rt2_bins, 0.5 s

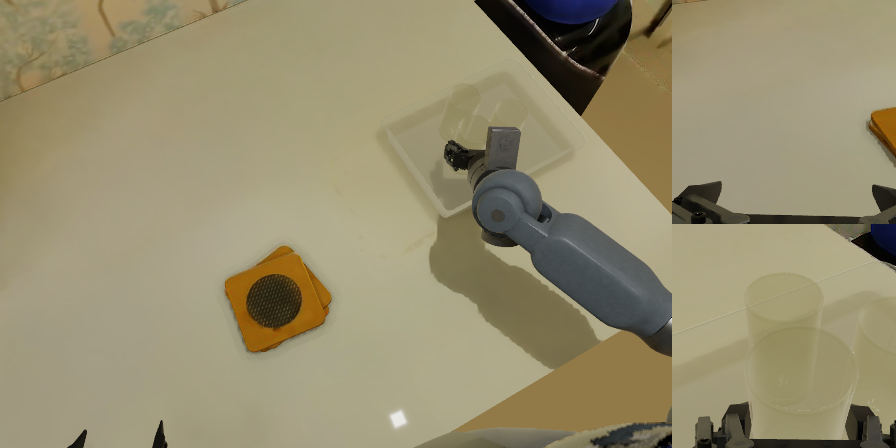R 563 -365 80, 69 -31 -66, -41 -91 0, 62. L 295 335 154, 78 -22 -59, -27 -96 1, 103. Camera 131 82 971, 38 -15 -91, -38 -93 0

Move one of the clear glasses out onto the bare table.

0 127 129 169 129 129 128 203 128 128 128 128 128 128 0
